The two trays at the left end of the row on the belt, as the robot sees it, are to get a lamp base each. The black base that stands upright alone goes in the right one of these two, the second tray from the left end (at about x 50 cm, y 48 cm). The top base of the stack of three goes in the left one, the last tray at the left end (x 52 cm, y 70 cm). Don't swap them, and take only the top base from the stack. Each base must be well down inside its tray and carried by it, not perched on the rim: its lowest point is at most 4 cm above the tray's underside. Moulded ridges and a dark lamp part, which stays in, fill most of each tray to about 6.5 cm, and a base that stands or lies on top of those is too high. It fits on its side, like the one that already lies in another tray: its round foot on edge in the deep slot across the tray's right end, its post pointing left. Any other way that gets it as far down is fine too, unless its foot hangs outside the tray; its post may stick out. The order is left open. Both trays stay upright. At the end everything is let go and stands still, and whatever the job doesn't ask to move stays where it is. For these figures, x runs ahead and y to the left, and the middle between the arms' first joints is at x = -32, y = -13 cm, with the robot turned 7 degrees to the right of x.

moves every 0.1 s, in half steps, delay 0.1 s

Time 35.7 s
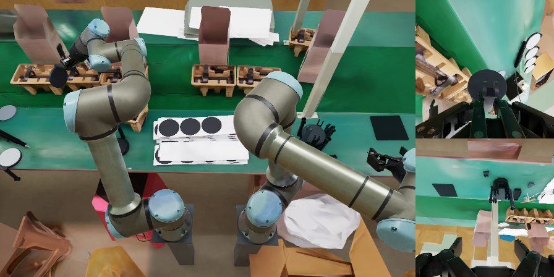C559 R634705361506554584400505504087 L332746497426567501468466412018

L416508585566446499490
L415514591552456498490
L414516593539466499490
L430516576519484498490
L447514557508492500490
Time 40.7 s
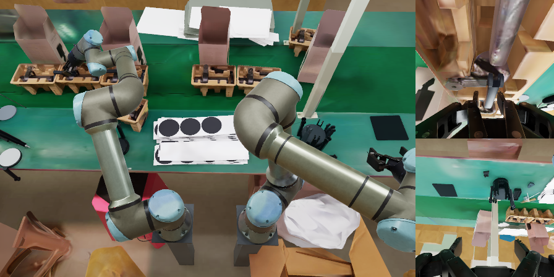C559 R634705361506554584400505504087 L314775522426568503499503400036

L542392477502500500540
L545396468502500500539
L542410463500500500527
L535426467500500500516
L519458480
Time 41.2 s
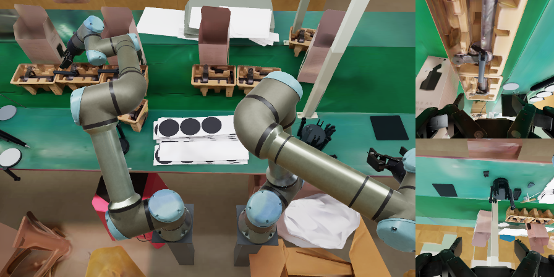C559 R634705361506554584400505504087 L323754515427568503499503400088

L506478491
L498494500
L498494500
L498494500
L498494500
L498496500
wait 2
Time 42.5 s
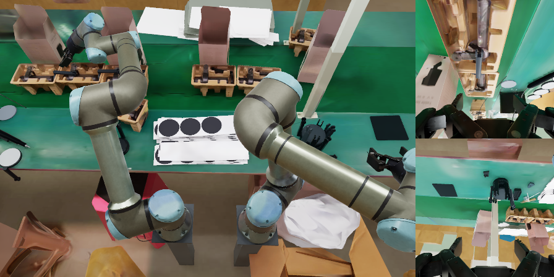C559 R634705361506554584400505504087 L324752514426568503499503400088

hold
hold
hold
hold
hold
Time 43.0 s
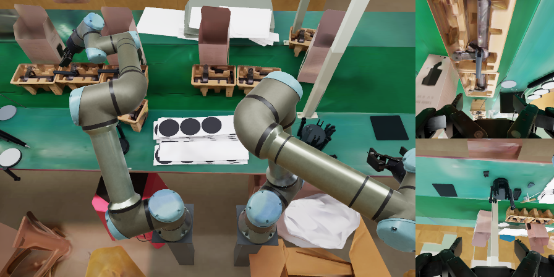C559 R634705361506554584400505504087 L324752514426568503499503400088

done
